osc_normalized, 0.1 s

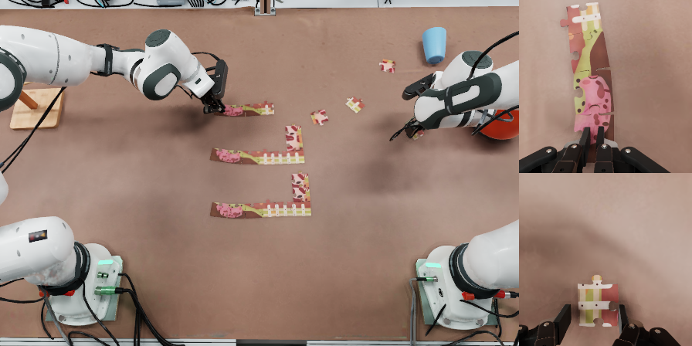R 451 -498 17, -2 -1 -100, 52 -86 0, 56. L 540 159 16, -3 -37 -93, -100 9 0, 12. Camera -87 6 1038, 35 2 -94, 1 -100 -2

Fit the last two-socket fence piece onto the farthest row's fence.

[0.000, 0.000, 0.000, 0.000, 0.000, 0.000, -0.25, 0.000, 0.000, 0.000, 0.000, 0.000, 0.000, 0.72]
